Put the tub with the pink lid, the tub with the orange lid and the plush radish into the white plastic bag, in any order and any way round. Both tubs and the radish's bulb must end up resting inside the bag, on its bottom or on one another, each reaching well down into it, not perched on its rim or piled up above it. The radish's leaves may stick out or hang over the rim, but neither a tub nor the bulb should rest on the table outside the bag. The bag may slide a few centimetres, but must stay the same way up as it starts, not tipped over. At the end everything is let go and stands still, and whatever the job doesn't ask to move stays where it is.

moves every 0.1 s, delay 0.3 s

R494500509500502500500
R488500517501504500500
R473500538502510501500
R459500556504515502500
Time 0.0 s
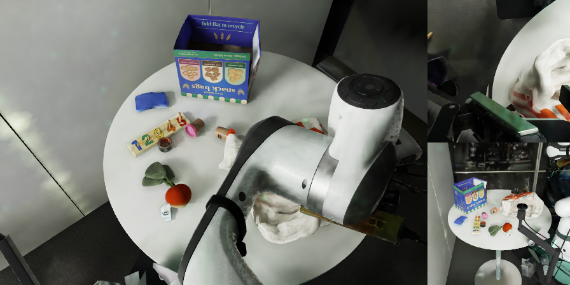C557 R564662314523597496413522545088e476603221

R449500570505521503500
R445500577506525503500
R444503580506529504500
R444506582506532505500
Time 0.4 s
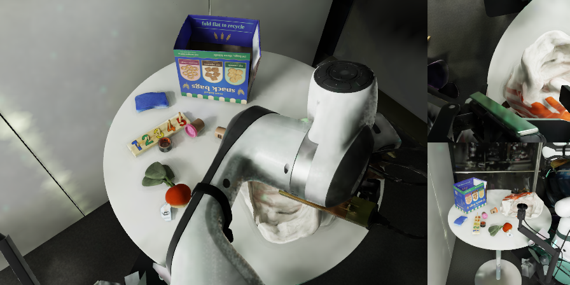C557 R558662321522597496417521551088e476602223

R445511583506535506500
R447514584506537506500
R451520585506539506500
R454524585506540507500
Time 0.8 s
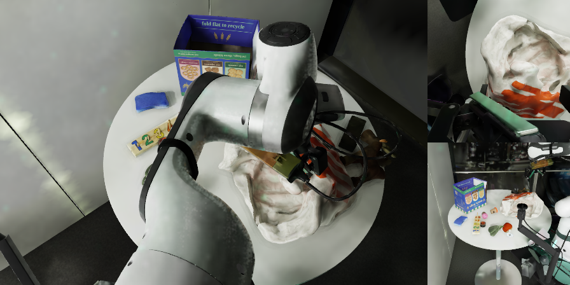C557 R540664342520598497432516572088e479596234

R458531586505541508500
R460535586505541508500
R464543585504540509500
R467549585504539509500
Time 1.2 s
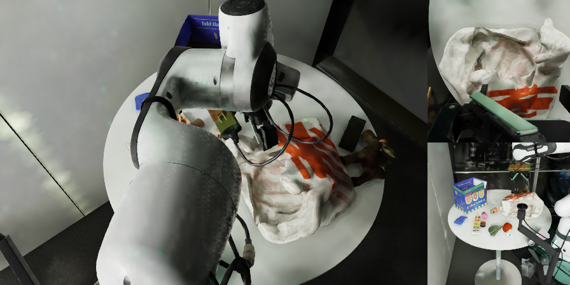C557 R522671367516599498467507594088e485590253

R474557581503538508500
R479564578502536507500
R484573570501534507500
R486579563501532507500
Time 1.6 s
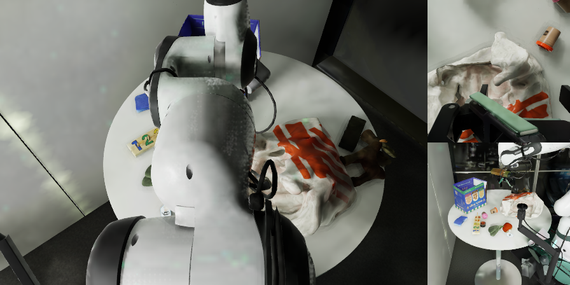C557 R511683389509600500506500600088e496589273

R489579550501527506500
R492575539501522505500
R496557526500516503500
R498540518500511502500
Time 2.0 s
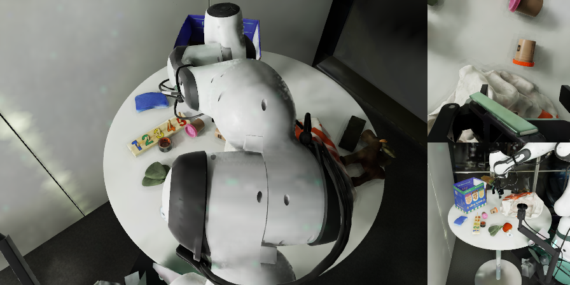C557 R506705406504600500538499593088e511595295

R500519513501507500500
R501505511501504499500
R502498509502503498500
R502496507
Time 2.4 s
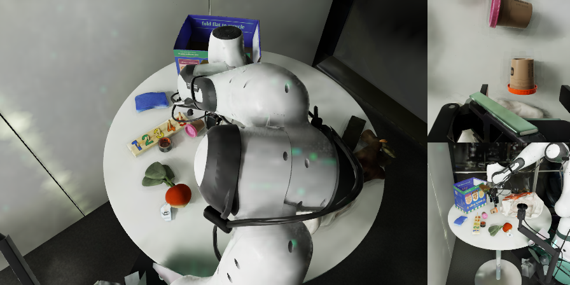C557 R504724412499600498552502586088e518603307

R503497506
R504498505
R503498504
R502498503
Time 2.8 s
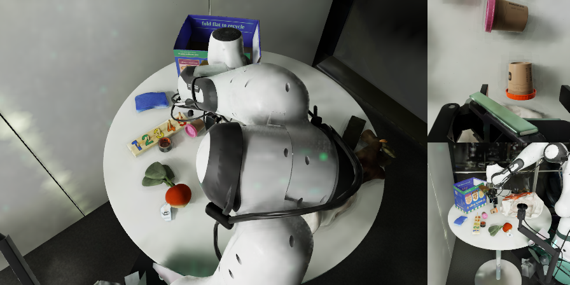C557 R504725413499600499553502585088e519604309

hold
hold
hold
hold
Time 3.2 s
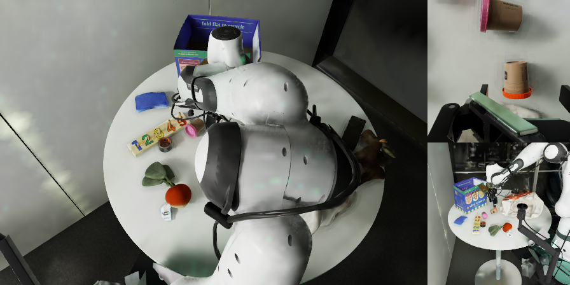C557 R505724415500600500554500584088e518604309

hold
R499507499499498500486
R497515499499497500486
R496529500499495501490
R496542500500493501500
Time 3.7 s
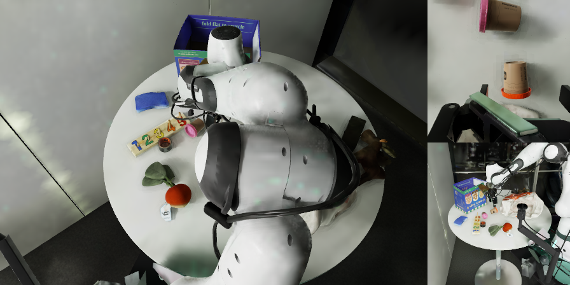C557 R505724415500600500554500584086e518605309

R497546500500494501500
R498545499500496501500
R498533499499497502500
R498522499
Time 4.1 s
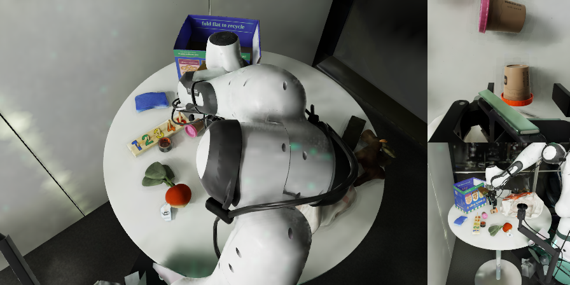C557 R505728415501600500552499585074e519606311

R498511500
R499505501
R499503502501499500460
R499502502501499500460
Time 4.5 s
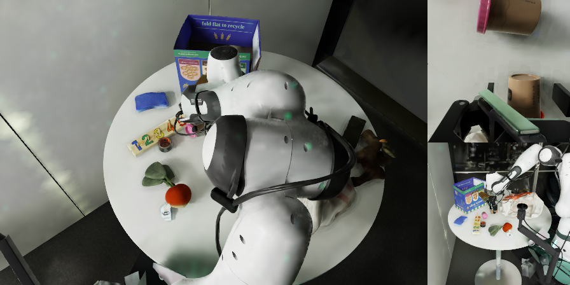C557 R504740414500600499550501587074e521611316

R499503501500499500460
R499503500500499501460
R499502500500499501460
R499502500500499501460
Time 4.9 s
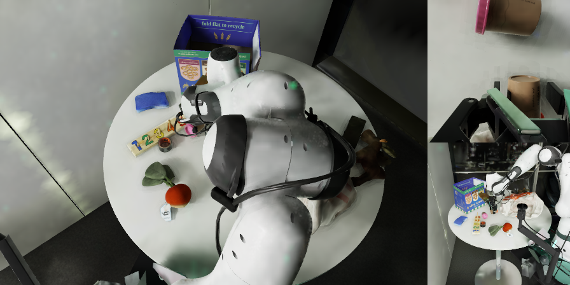C557 R504741415500600500549500587056e521611316

R499492500500499501461
R499483500500499501461
R499458498500497500490
R498434496500496500490
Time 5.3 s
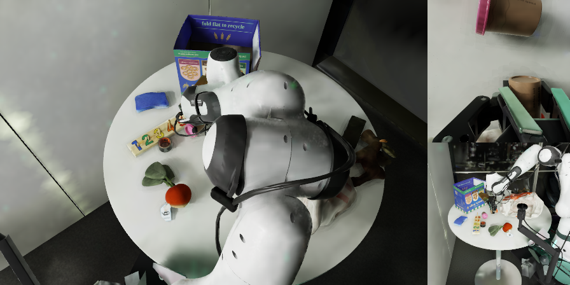C557 R504741415500600500549500587040e520611316

R496410488500489498490
R496396480501482495490
R495393468501475493490
R495397458501471491490
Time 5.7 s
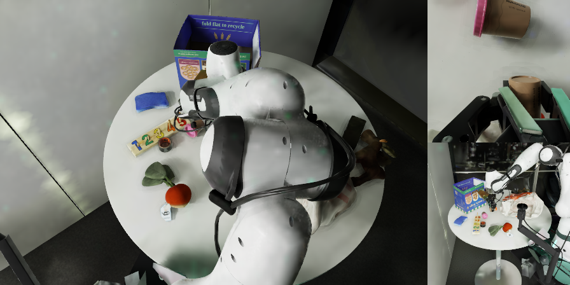C557 R504733417500600502547498588040e519608313

R497410439500468489490
R499422425499465488490
R507447407498464486490
R513468394498463485490
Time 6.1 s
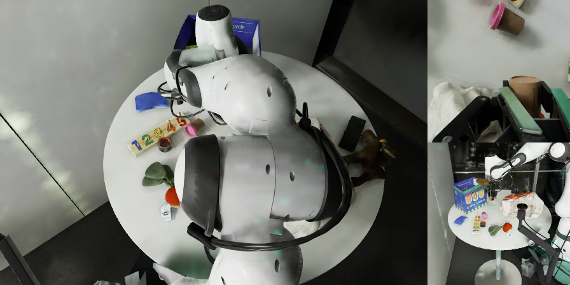C557 R502704415506600507524492597040e511597299

R523494388498464484490
R531512388499465483490
R537528395500468484490
R540537401500469485490
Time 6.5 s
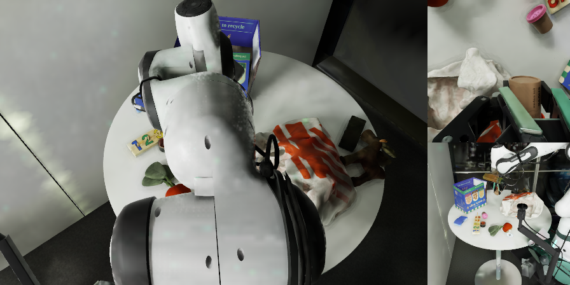C557 R500688396514599510486492599040e497589275

R539540416500475488490
R537539429500479490490
R530531449500485493490
R524524465500490494490
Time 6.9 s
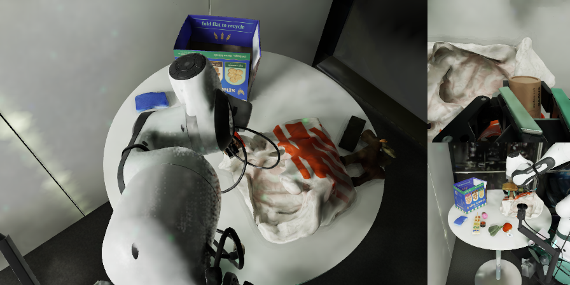C557 R509695369524596513454499589040e485590250

R516512479501494496490
R511505488501496497490
R508500493500497498490
R507498494
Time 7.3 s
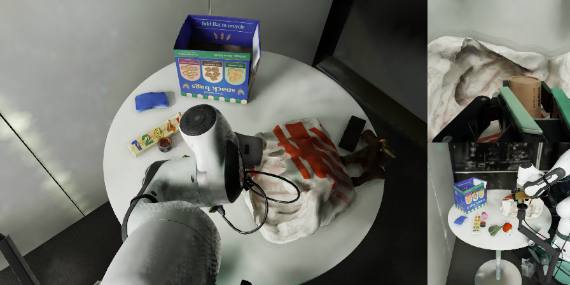C557 R516705355527595516442503582040e482594238

R506497495
R506497495
R506498495
R505499495
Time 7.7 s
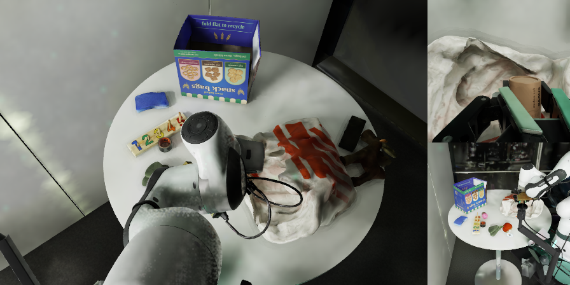C557 R517707354528594517440503580040e482594237

R503499496
R502500498
hold
hold
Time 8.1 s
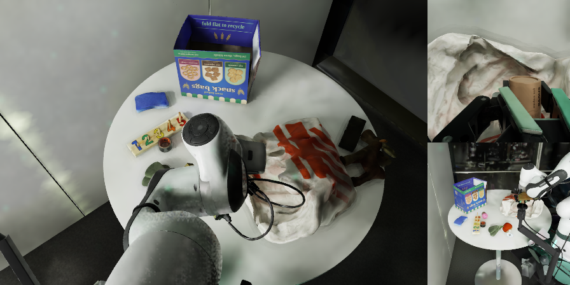C557 R518706353529594518439503579040e481595236

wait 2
R503507500500501499490
R506513501501500498490
R514528505503500495490
R521541510506500492490
R526551517508500489490
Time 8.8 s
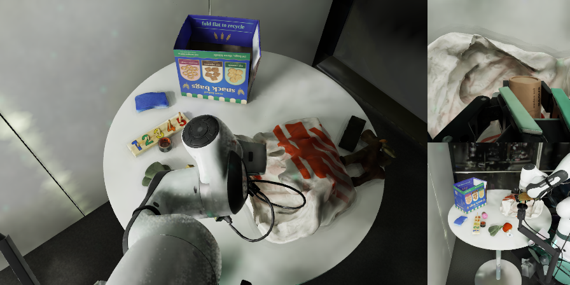C557 R519706352529594518439504579040e480595236

R528557522509500488490
R525554526508500491490
R522550530508500493490e458519610
R519543533507500495490e462527603
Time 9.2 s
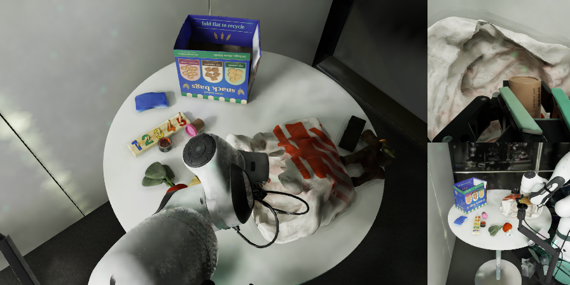C557 R527715354540588524438507578040e475594246

R518538535507500497490e465534595
R517532533505500498490e475532581
R516525529504501499490e483529566
R510515524504501499490
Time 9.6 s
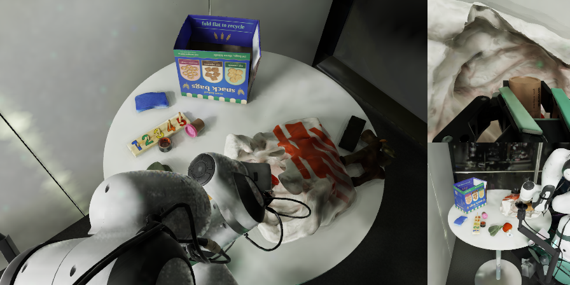C557 R534726358548583528438509578040e466596268

R503507522504501500490
R497503519504500501490
R493501516505500501490
R492501514505500502521
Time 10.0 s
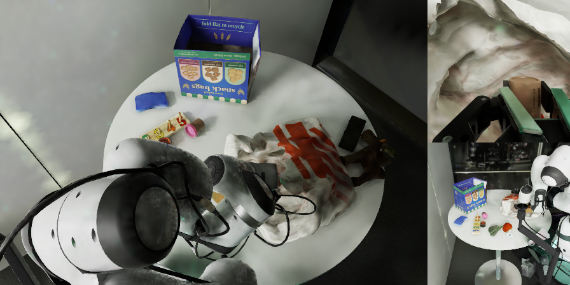C557 R541735364550582529438510578040e461603289

R492501513505500502521
R493500512504501502521
R493500512504501502513
R494500510503501502500
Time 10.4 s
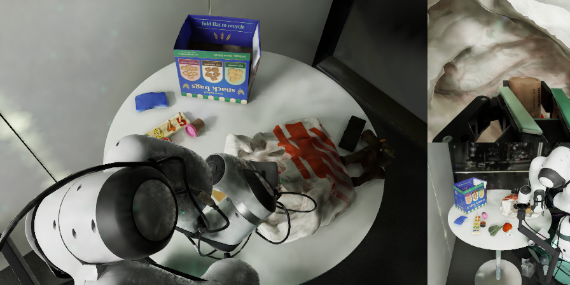C557 R542735365550581529438511578043e461605291

R495500506
R498500503
hold
hold
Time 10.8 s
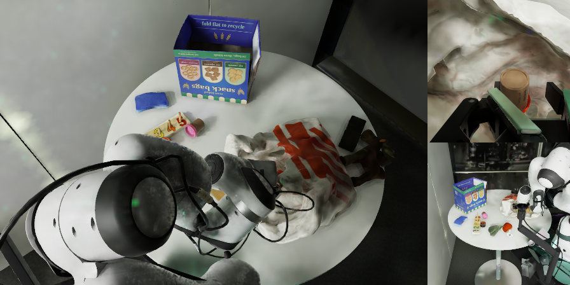C557 R541735367550581531438508578060e460606292

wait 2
R493495493
R487489487
R473473474497500504500
R460461459494501508500
R447450451489502516500e580449356
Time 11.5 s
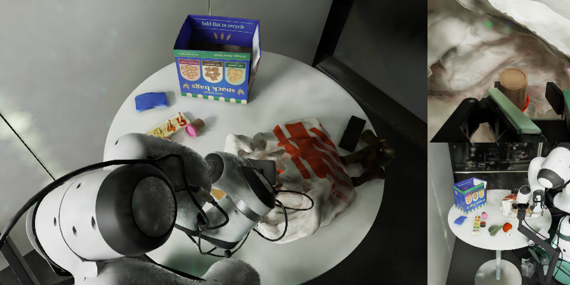C557 R540735368549581532438507578060e460606292

R436446442483502524500e594461343
R431438445481501527500e593478347
R424429449480499529500e587493355
R419420462480496530528e581500377
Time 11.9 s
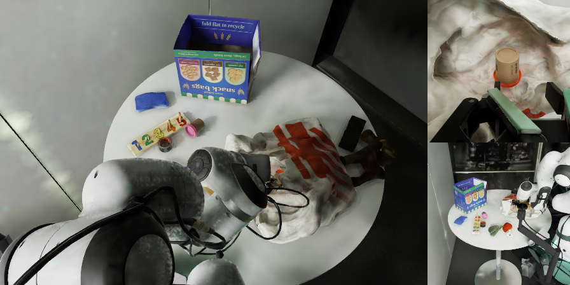C557 R536722367551578535439505579060e461600274

R415409477482492530528e572504403
R416405498484489530525e563500440
R425410517487487527515e552493481
R443436538489488523505
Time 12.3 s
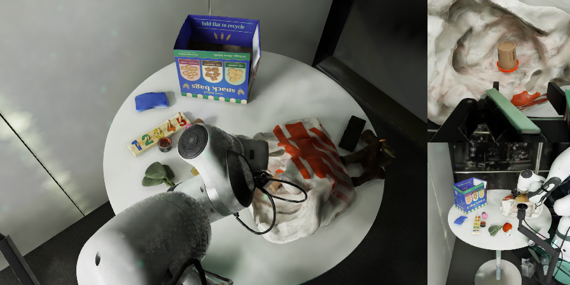C557 R528703363545585528443503582068e474595246

R457464555488489520500
R463502570487490520500
R464529581486489520500
R465557580486489520500
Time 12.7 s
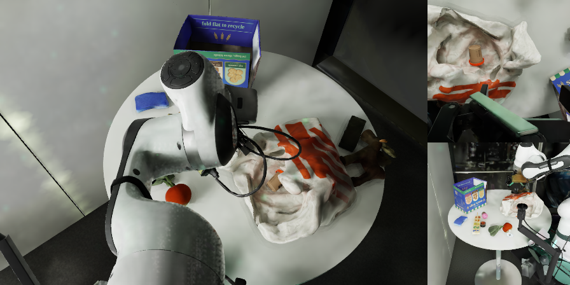C557 R508671370524593529437492577088e487595233

R466575578488489520500
R468589569490490519500
R469596560492490518500
R470601549493490517500
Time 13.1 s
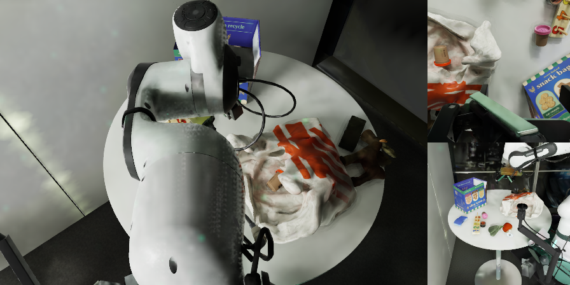C557 R500671391509596527433486573088e494589255

R470603541493491515500
R472597530494492513500
R474591523494493511500
R477574514495494509500
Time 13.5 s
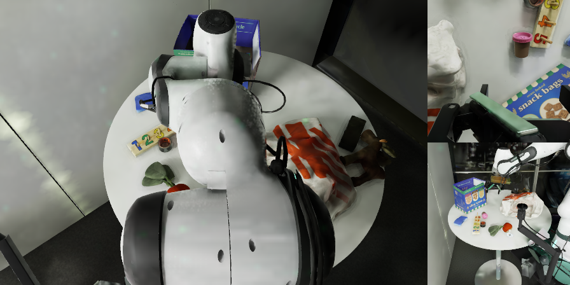C557 R495694409493597524431478569088e501590282

R480559507495494507500
R483541501496495505500
R486528496496496504500
R487521493496496503500
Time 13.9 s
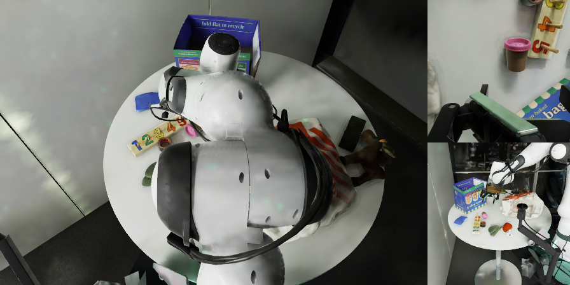C557 R490715418484596523431473567088e506596299

R488518490496496503500
R488519489495496503500
R488520488495496503500
R490519489495496502500
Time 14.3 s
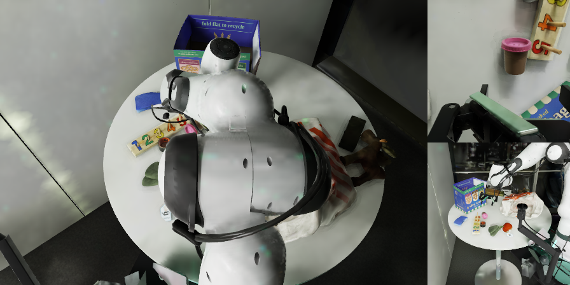C557 R490719420483596523431472566088e507599303

R495514490496497501500
R499508493497499500500
R502501496
R503497498
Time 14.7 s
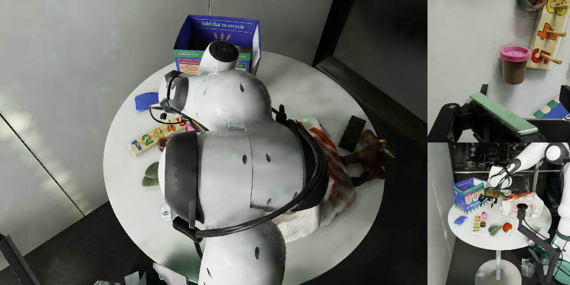C557 R486722419480596520430471565088e507600305

R502496499
R501496500
R500496500
R500496500
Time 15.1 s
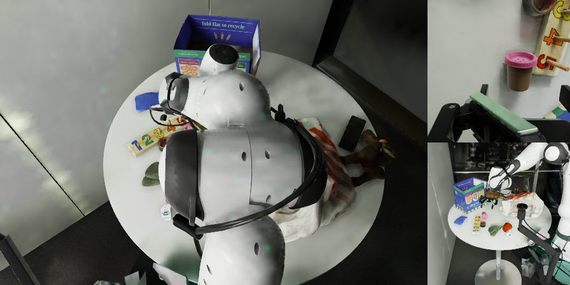C557 R486725418479596518429473565088e507601306

R500497499
R501498499
R501499499
hold
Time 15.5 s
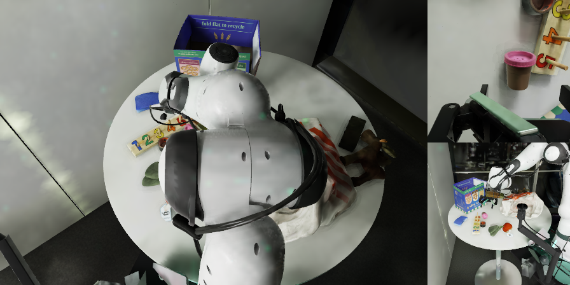C557 R486724418479596518429473565088e507600306

hold
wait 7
R497507501500499500470
R493514503500498500470
R490528506500496500473
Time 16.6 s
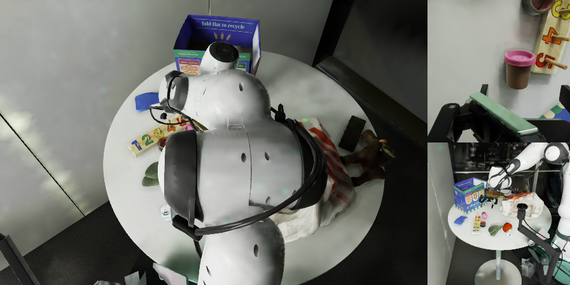C557 R487723418480596518429473565088e507600306

R487541510501494500484
R488546514502494500494
R490546518502495500500
R494536519503496500500
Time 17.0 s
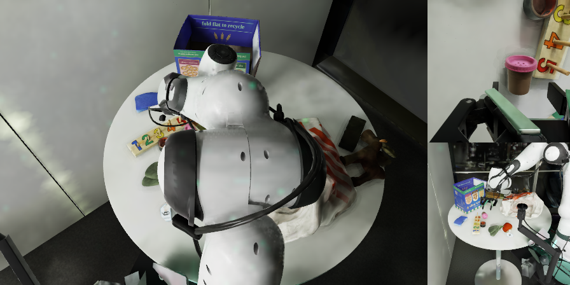C557 R485725417479596517429473565064e507601306

R496526520503497499500
R499516518503497499500
R499510516503497499500
R499506515503498499460
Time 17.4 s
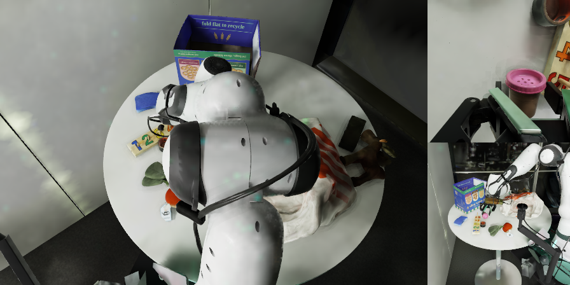C557 R482737417478596515427474563057e507605313

R500506514503498499460
R500506513503498499460
R500506513503498500460
R501497509503499500460
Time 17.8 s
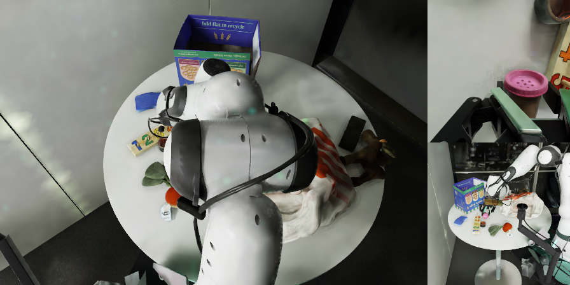C557 R481739418478597515427474563052e507607315

R502488503502499500460
R500467488501500499490
R498446476
R497428457499503495490
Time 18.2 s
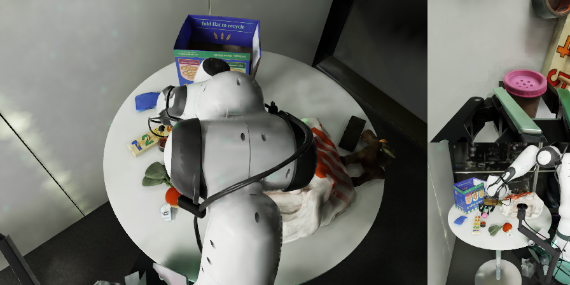C557 R482739420479596517426473562050e507607315

R496418437496507493490
R502419420495511490490
R509424410495513487490
R522436403496515484490
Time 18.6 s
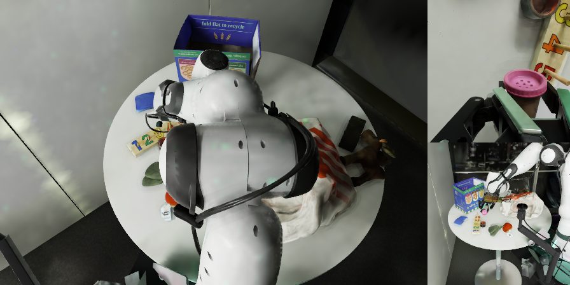C557 R481728419480596518426473562050e506603308

R532445400496517483490
R542457400497518482490
R549465401498519482490
R556476404500518482490
